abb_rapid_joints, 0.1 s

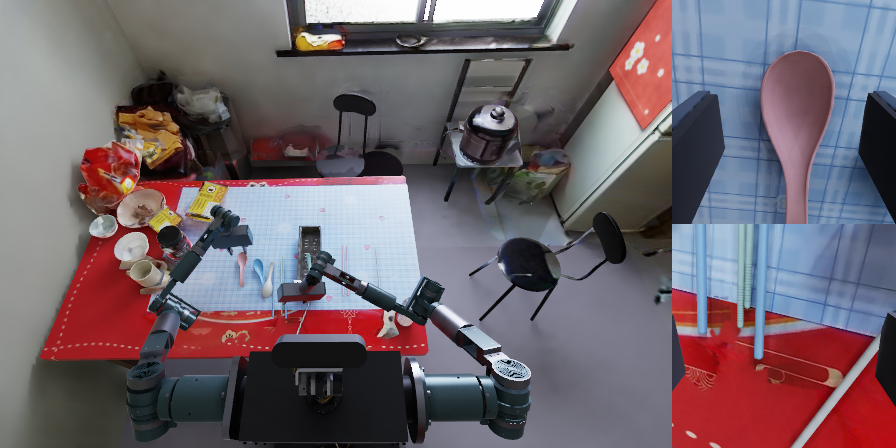R joints -44 107 30 -69 36 85 57, 365 142 86, 8 34 -94, 16 -93 -32, 68. L joints -132 -72 131 -74 -38 99 -38, 585 387 66, 0 0 -100, 10 -99 0, 50. Camera -90 -40 1320, 54 2 -84, 0 -100 -2
T_ROB_R: MoveAbsJ [-44.0,107.1,30.1,-69.2,36.2,85.3,57.4], vmax, fine, tool0;
T_ROB_R: g_MoveTo 67.8;
T_ROB_L: MoveAbsJ [-131.9,-72.5,131.3,-74.0,-37.9,98.6,-37.9], vmax, fine, tool0;
T_ROB_L: g_MoveTo 50.3;

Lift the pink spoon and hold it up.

T_ROB_R: MoveAbsJ [-40.5,105.0,26.9,-75.3,35.7,89.6,60.8], vmax, fine, tool0;
T_ROB_R: g_MoveTo 79.9;
T_ROB_L: g_MoveTo 50.0;
